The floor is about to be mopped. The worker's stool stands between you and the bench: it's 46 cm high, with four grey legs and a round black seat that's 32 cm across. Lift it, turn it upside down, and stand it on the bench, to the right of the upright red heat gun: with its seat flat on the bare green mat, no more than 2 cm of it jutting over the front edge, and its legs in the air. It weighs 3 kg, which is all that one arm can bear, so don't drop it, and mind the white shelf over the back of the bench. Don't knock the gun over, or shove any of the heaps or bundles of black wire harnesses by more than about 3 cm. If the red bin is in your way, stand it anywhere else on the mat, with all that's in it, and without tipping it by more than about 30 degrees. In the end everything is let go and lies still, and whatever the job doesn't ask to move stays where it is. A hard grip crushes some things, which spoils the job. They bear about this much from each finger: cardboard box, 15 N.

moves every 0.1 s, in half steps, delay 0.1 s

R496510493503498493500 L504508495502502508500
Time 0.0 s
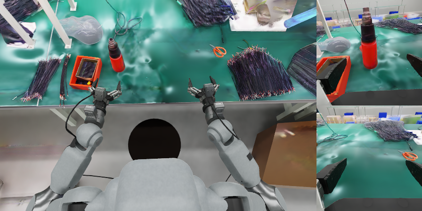C568 R559730383484525596599502516101e619742240 L453728377512523597599499488100e394743234

R492520486505496485500 L508516490507502515500
R484542474508494474500e543454486 L516530481510506524500e456452485
R478548469511492468500e547446485 L521540473513508532500e448442485
R476562461510488466493 L521550469510510536494
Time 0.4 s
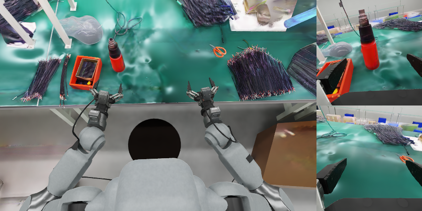C568 R557733380485520597598487517101e624737237 L455730375511517598598513486100e390738232

R479562461510488466493 L521556469509510534494
R483566461510488466492 L517552471512510535493
R483562461511488468500 L516554469511512533500
R488566461511488468500 L515554470511512533495
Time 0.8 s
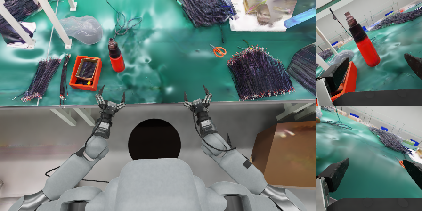C568 R553742373482514597590462523094e630729234 L459739369515510598590539483093e383730229

R488564461511488468500 L512552469514512534500
R490564461511486468495 L510554470514512534495
R490562461511486468495 L508556471511512533500
R494562464511486468494 L508556471513512532500
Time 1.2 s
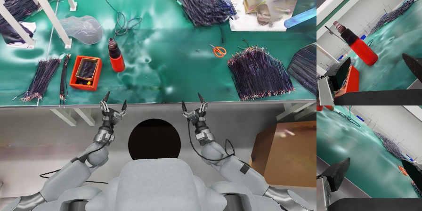C568 R549752366475509596576440525090e633724233 L461748363522503597576562481088e380724227

R491562463512486469500 L507554473514514534500
R495560465513486468495 L503558475513514532495
R497562464512484469500 L503556477513512532495
R499560468512484469495 L501558478514512534494
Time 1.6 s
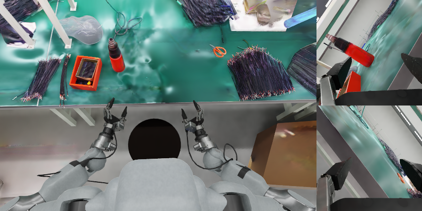C568 R546761359466505594558422525085e634721233 L463757358532498595558580482084e378721228

R500560469513484468500 L500556481515514533500
R498558471513484468495 L498556485515514533500
R500554474515484470500 L496556486514514531500
R502552476515484470495 L495556489514516531495
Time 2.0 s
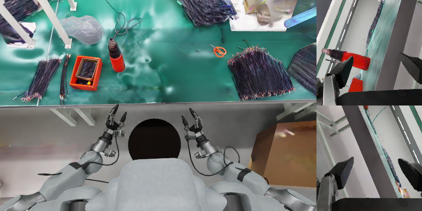C568 R545772352456504590536409521080e635720234 L464768354542496591536593487080e378721229

R504554476515484470500 L494556490515516533495
R503552475515484470500 L492554491515514533494
R504552476515482470500 L494554490514514531500
R504552476516482472495 L495554491514516531500
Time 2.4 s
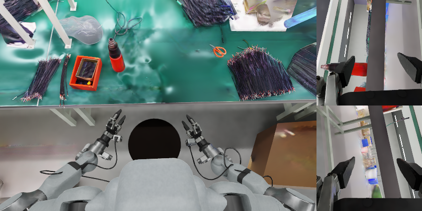C568 R543781346446504584514402514076e635721235 L463778351553497584512599496074e378722231

R505552478516482472495 L493554493514516531500
R504552476514482473494 L490554492514516531495
R505548478514482473500 L490554492513518532495
R505548478516482472500 L489552493513518532494
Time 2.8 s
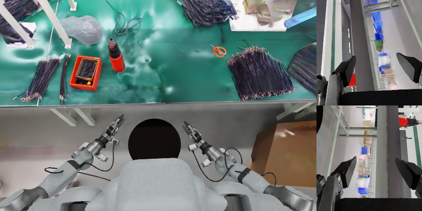C568 R543791341435507576493400503071e635721237 L462788348564502577490599507071e378723234

R506548480516482472500 L488550496514518531500
R506550480516480472495 L487552494514518531500
R506548480515480474495 L488552496514518531500
R509548480515480474494 L488550496516518530495
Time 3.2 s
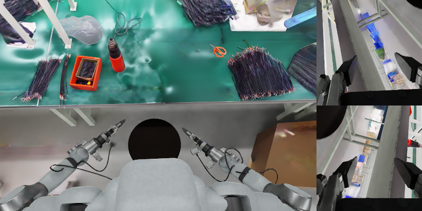C568 R543800335427512567474404488067e634722239 L460799347573510567469593520066e378724238

R508548479515480474500 L486550497515518528495
R508546479517480473500 L485552495513518529495
R508546479517480473500 L485552495514518531500
R508548479515478474500 L488550496514520531500
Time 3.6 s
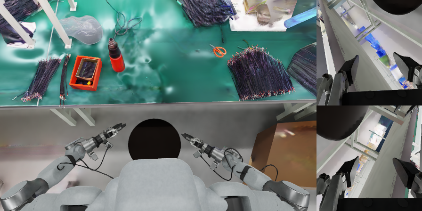C568 R544810330420520557459413473063e634723242 L458809345579520558454582534061e379725242

R509548480515478474500 L488550496513520529500
R512546481515478474500 L487548498515520528500
R511546479515478474500 L486550497515522528500
R509548480516478476500 L488552496515522528500
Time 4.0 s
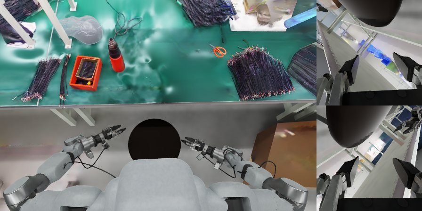C568 R545820325416529546450426456063e634723245 L456819343582531548445567550060e380726246

R509548480516478476500 L487552498515522528500
R511548479516478476500 L489552497512522528500
R512548481516478476500 L487552498514522527500
R510548482514476477500 L489552497514522527500
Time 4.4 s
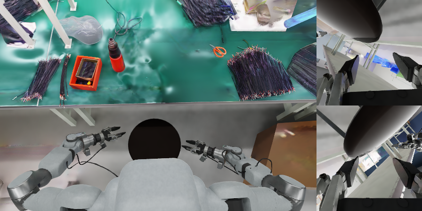C568 R547830319415539535447441439063e633724248 L454829342582544538443549566060e382728251

R510548482515476479500 L491554496514522527500
R511548484517476478500 L492552498514524527500
R512552481515476479500 L493554497514524527500
R508550483516476481500 L495556499514524527500
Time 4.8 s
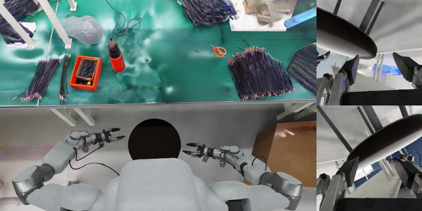C568 R550840315417549525452457424063e631726251 L452840341577556529448531580060e384729257

R509552485518476480500 L498556497513526525500
R510552482516474481500 L502556496515526524500
R508550483516474481500 L502558496515526524500
R509552485516474481500 L505560492513526525500
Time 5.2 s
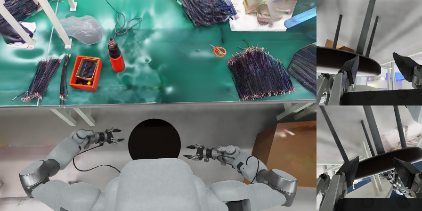C568 R552850310421558516463474411063e629729254 L452851340571567521460513591060e387732262

R507546484516476483500 L505554497514524522500
R505530492510486489500 L506534499508516514500
R504524495507488493500 L503528498506512510500e510496531
R504526495509488492500 L501530497507512512500e509492537
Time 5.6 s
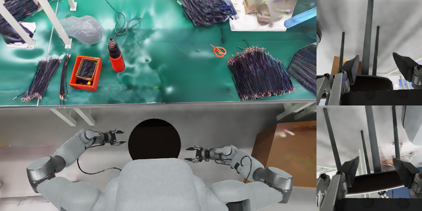C568 R553858308425565511474486405063e627731256 L454860339564575517473502596060e391734267

R504526495509488492500 L501530495506514510500
R505520492506490494500e497498523 L504524495505512509500
R502514496504492495500e500494526 L500518500504508507500
R504514495504492495500 L500514500504508507500e506488534
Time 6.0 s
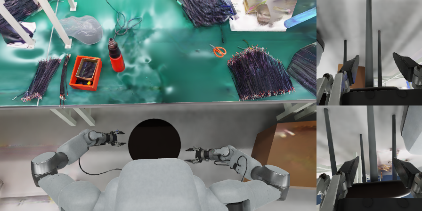C568 R554863306427568508481492402063e626732259 L455865338561578515481496598060e393734272

R505514497504494495500 L500514500504508507500e507484538
R504514495504494495500 L498516497502510508500
R502512496505492497500 L501516497503508505500
R502508499e498494524 L501510502502504503500
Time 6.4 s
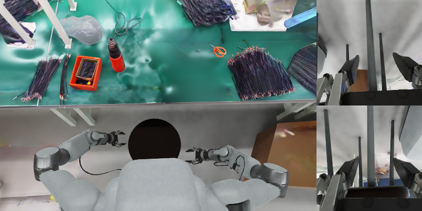C568 R554865305429570507486495401063e626732261 L455868338558580514486493599060e394732277

R501504502e500492523 Le503490520
Le502488518
R505502501
R504500502
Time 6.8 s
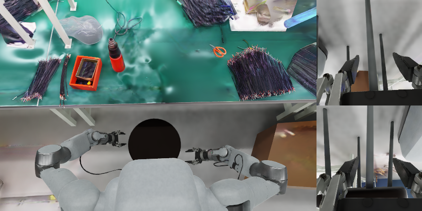C568 R554866305429570506488496401063e625731263 L455869338557581514488492599060e395731279

R504500502
hold
hold
hold
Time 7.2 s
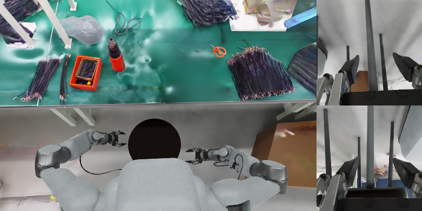C568 R555866305429570506487496401063e625731263 L455869338557581514488492599060e395731279

hold
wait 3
R490506504500500500489 L507506500500500500492
R483512506500500500489 L513512499500500500492
R461526510500500500492 L529528498500500500494
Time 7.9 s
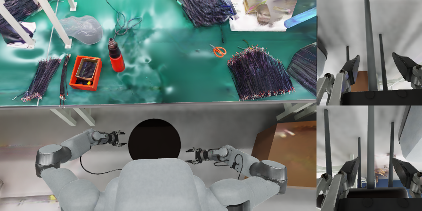C568 R554867306429570507487496401058e625732264 L456869339557581514488492599056e396732280

R449536512 L540542497e542522526
R443538511500500500494e458530539 L546548498499498503493e552526531
R452536510500500500494e461522540 L534544498500500504493
R465532505499498498495 L524536502499500503495
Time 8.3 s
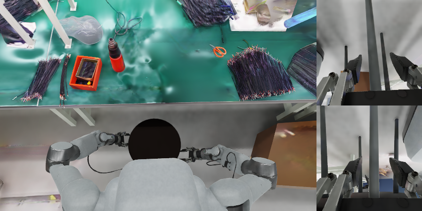C568 R544873308429570507486496401050e618738268 L465876339557581515487491599049e404737284

R480520503 L511524498
R482516502502500499491 L509520499500500500492
R482518502502500499491 L510520501500500500492
R477516497500498500493e478508525 L514518501498500501494e529510513
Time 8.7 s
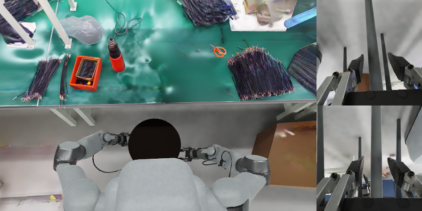C568 R540877310430571508486497401043e614740271 L468881340556581515487491599042e410740285

R484516496e481504526 L510514501e523506514
R490514499 L504514500
R491508501 L503510501
R488508500 L506510499
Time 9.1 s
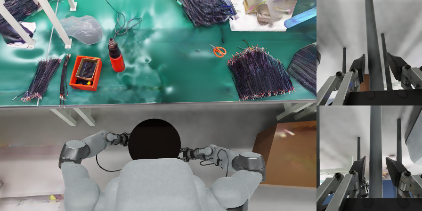C568 R537879309430571507487497401039e611742275 L470884340556581515487491599038e414742287

R487510501 L506512499
R486510499 L507512496
R491506496498500501462e491502512 L502506496500500500462
R497504495498500501462e495498510 L501502497500500500462
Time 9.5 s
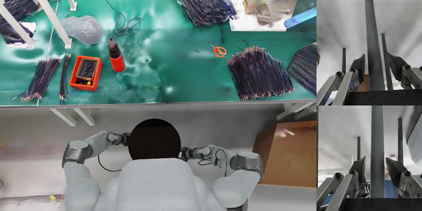C568 R535881310429570507487497401033e609743275 L472885341556581514487491599033e417744287

R499502498500498500473 L499502498500500500474
R499502498500500500479 L497500502500498500480
R499502498500500500479 L497500502500498500480
R499502498500500500479 L498500501500498500480
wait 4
R499500498 L498498501
R499498498 L499496503
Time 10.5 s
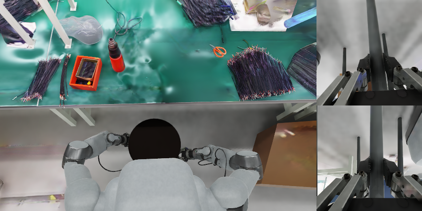C568 R535881310429570507487496401022e608743276 L472885340556581514487492599021e417744287

R497494499 L499494503
R496490498 L498490501501502497490
R496486498 L499486503
R498484501500498504490 L501484506
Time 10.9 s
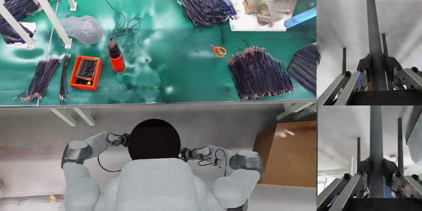C568 R534881309430571507486496401022e609742276 L471885339556581514487492599021e416743286

R500478504 L504480510502504496490
R498474508 L504474514502504496490
R495468508503500505490 L502468515504504495490
R493464507504500507490 L500466516504502495490
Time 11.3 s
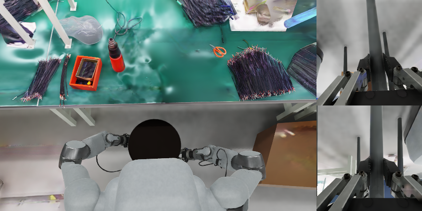C568 R535878308429570506487496401022e611741276 L472883338558581513488493599021e413742287

R491456505504500510490e522474510 L502458515504504495490
R490448506504500510490e527470509 L502450515503504493490
R487436506504498510490 L503438517505506492490
R486428504503498512490 L502432515505508490490
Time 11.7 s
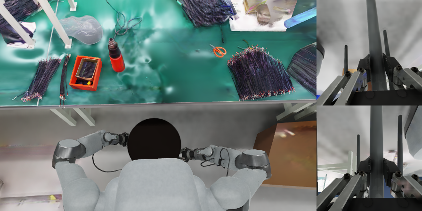C568 R534872308427568507487497401022e615736277 L472876338560579512490492599021e408737287

R484414500504498514490 L505418511506508487490
R483402499505498516490 L504408510506508487490e450442510
R475386494507498519490 L504392507508510486490e443430507
R473376491508498521490 L503380505508512486490
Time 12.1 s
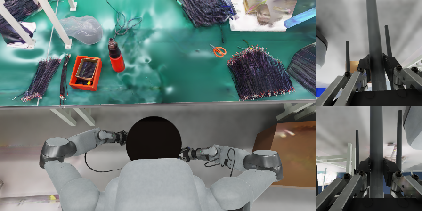C568 R533857307422562508488498401022e623728274 L471862338566574510495491599021e398728287

R472370484508496521490 L503376498507512484490
R471370483508496521490 L506376494508510483490
R470370481508496521490 L505374492508508483490
R468368482508496521490 L506374491507510484490
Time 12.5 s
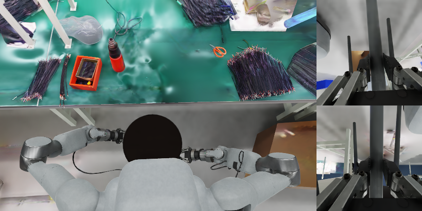C568 R531836303416554509490501401022e632717269 L470840335573568508500488599021e387715284

R467366488508496521490 L505370497507510484490
R465362493508496521490 L505370501508508486490
R464360499506496522490 L505368504507506484490
R463360501505496523490 L503370505504506484490
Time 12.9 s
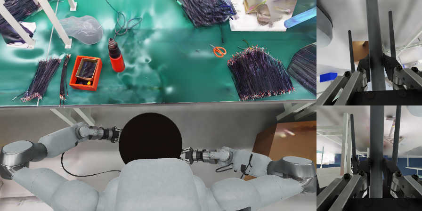C568 R528815299411545509491503400022e639706264 L468819332578562506504485599021e378703276

R461360505501498525490e518460468 L501372506501506483490
R459358506500498526490e515464467 L501374506498506482490
R458358504496500528490 L502380503493504481490e482476459
R456358501492500529490 L504384500489504478490e484484463
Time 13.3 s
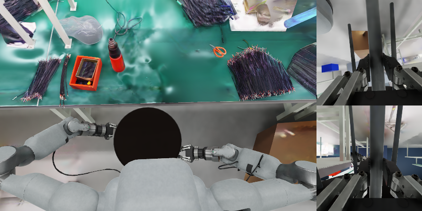C568 R524793299406534508491499400022e642698258 L465798331583555502505489599022e372694269

R458356507487500529490 L505388501485500476490
R457354517485500530490 L503392505483498473490
R457352526485504533490 L507394512482498471490
R459354529484504531490 L508396514482496471490
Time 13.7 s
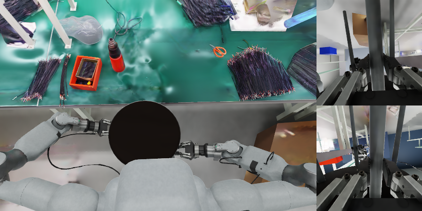C568 R519772301402521507490484402022e644692255 L462780331591542497502503600021e370692263

R465358531483504529490 L512396516480494470490
R469360533483506529490 L513396518480492470490
R500500500500500500490 L500500500500500500490
R500500500500500500490 L500500500500500500490
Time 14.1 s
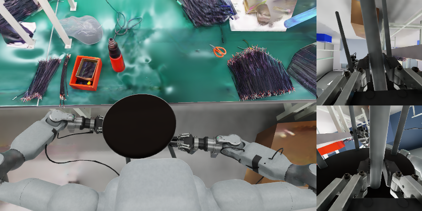C568 R515753306401509509488470405022e644689254 L460775333593536499497513599023e370691262

R502496499491502505490 L503490505
R486456508498504515490 L504506507
R485462502504502514490 L502502503
R490494487504496507490 L503496501
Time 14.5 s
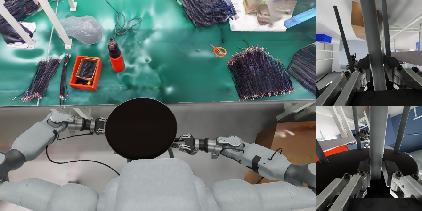C568 R517758306401511511486467407022e644690254 L460777332593536499496514599022e370691263

R492498486503496505490 L505490504
R492490491503498505490 L506486506
R491482494503498505490 L505484509
R491478496504498507490 L505484509
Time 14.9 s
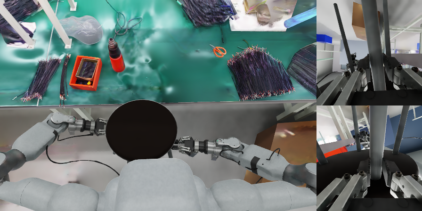C568 R517761305401511510487467407022e644691255 L460778331593536498496514599022e370692263

R492476498504498507490 L505486509
R489478497501498506490 L504488507
R489476497501498506490 L502492503
R491478496 L504494502
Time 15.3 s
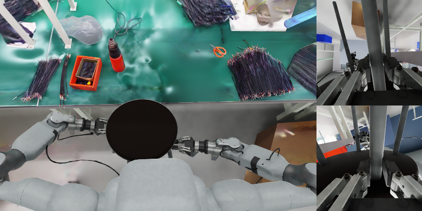C568 R517761305401510510487467407022e644691255 L460777332593536499496513599022e370692263

R491482496 L503498501
R492486498
R495492499
R496494500
